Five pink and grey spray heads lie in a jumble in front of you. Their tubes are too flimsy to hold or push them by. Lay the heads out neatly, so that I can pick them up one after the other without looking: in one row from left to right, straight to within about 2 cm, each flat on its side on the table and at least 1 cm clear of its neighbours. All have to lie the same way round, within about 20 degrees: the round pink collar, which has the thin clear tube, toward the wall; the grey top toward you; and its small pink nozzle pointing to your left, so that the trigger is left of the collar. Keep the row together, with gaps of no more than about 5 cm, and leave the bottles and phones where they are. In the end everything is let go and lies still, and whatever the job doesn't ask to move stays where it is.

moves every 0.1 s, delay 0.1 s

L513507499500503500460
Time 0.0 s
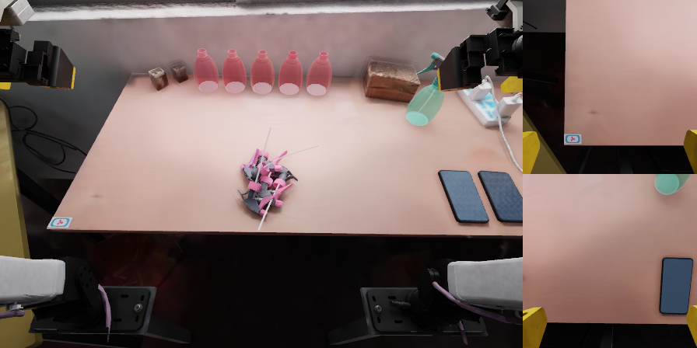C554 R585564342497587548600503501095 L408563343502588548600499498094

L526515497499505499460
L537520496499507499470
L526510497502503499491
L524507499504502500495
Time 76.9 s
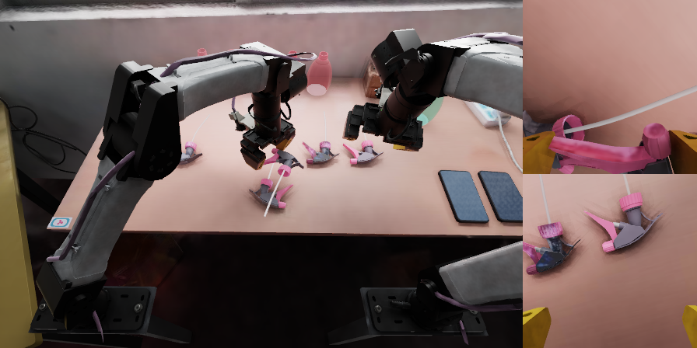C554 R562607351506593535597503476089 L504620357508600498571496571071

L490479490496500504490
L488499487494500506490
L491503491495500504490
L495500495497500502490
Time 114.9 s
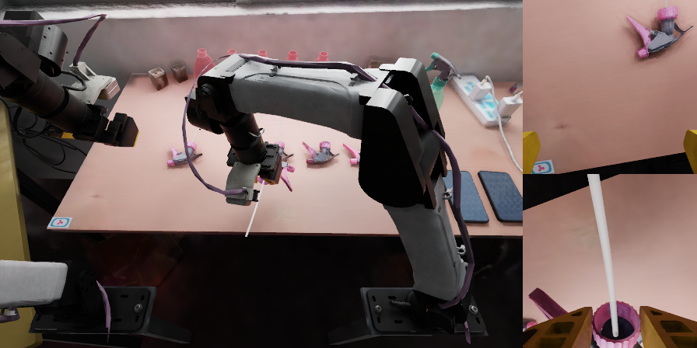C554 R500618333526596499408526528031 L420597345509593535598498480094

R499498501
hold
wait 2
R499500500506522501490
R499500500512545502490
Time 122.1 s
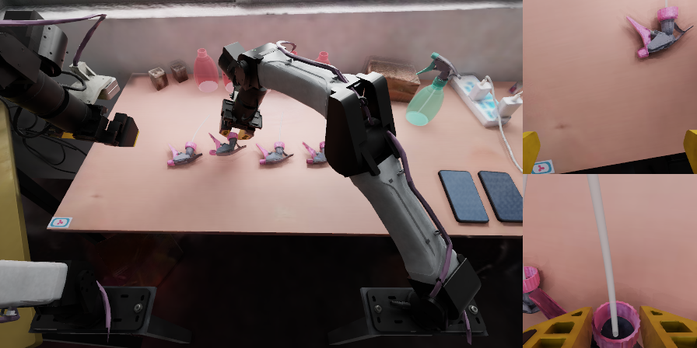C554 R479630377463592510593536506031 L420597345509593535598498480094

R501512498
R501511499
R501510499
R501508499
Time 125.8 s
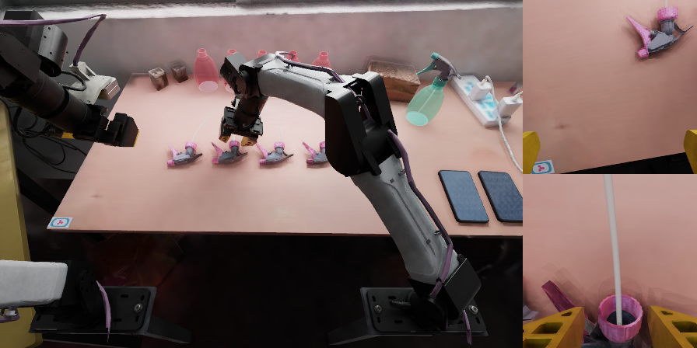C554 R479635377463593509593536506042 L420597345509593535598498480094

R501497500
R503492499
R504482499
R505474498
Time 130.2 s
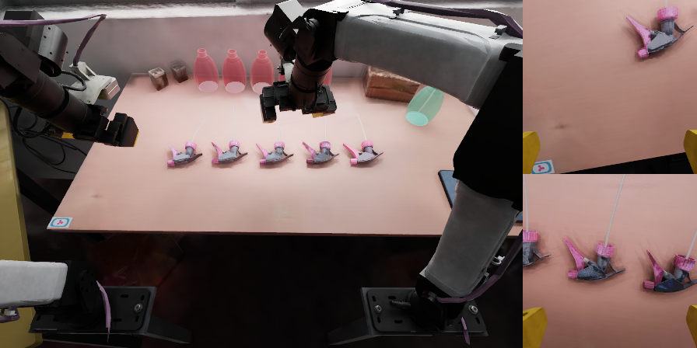C554 R517601365492593536598501518094 L420597345509593535598498480094

hold
hold
hold
hold
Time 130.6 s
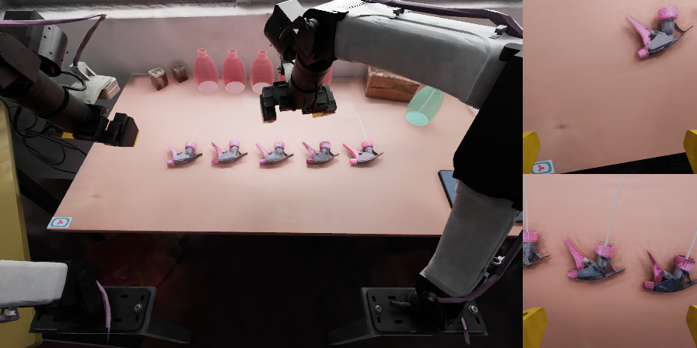C554 R517601365492593536598501518094 L420597345509593535598498480094

done
